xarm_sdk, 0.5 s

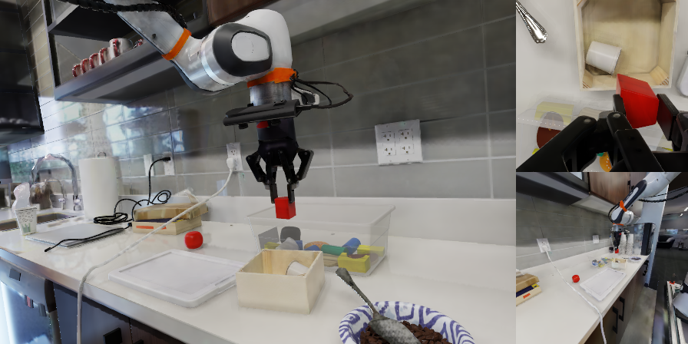R 518 -162 184, 3 1 -100, -19 98 0, 31. Camera 7 -501 274, 79 61 -6, 60 -79 -10
arm.set_servo_cartesian([518.1, -162.1, 184.0, 179.9, 1.6, -169.0])
arm.set_gripper_position(302)

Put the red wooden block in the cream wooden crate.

arm.set_servo_cartesian([457.6, -157.1, 140.6, 180.1, 3.0, -165.6])
arm.set_gripper_position(0)
